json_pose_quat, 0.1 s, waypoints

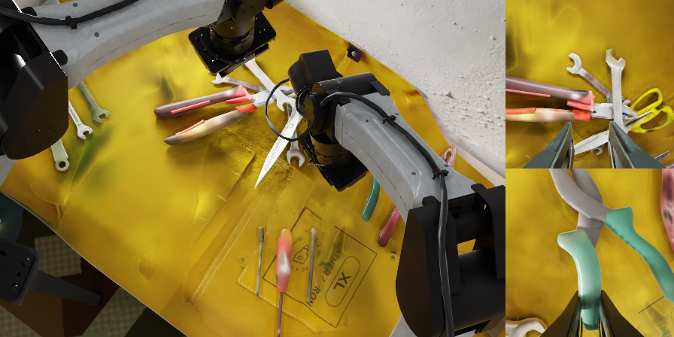R 304 -174 37, 7 -34 -94, -62 -75 22, 16. L 383 38 112, 13 -9 -99, 77 -62 16, 31. Camera 2 -3 845, 30 -5 -95, 30 -94 14
{"right": {"position": [0.304, -0.174, 0.037], "rotation": [0.149, 0.931, -0.321, 0.090], "gripper": 0.016}, "left": {"position": [0.383, 0.038, 0.112], "rotation": [0.068, 0.898, 0.432, 0.041], "gripper": 0.031}}

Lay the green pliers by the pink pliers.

{"right": {"position": [0.298, -0.192, 0.023], "rotation": [0.196, 0.922, -0.317, 0.108], "gripper": 0.000}, "left": {"position": [0.405, 0.002, 0.105], "rotation": [0.077, 0.894, 0.441, 0.035], "gripper": 0.032}}
